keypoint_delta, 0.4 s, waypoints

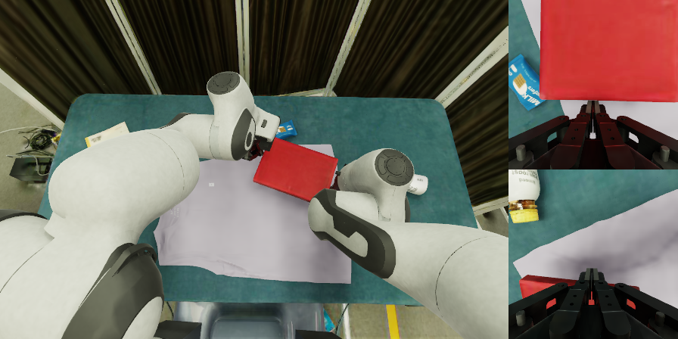R 241 762 248, -2 98 19, -36 17 -92, 1. L 21 762 372, 24 97 1, -35 9 -93, 1. Camera 868, 1 93 38, 100 -1 0

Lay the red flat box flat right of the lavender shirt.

R527491467494496508497496516 L570497445507497501504498493
